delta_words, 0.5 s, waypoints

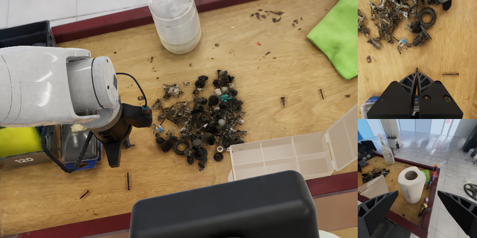R 354 637 317, -41 58 71, 86 -2 51, 89. L -248 857 334, 0 100 1, 9 1 -100, 3. Camera 869, -15 90 40, 99 16 0

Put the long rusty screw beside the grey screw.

L up 17 near 2 tipaway 0 close 3
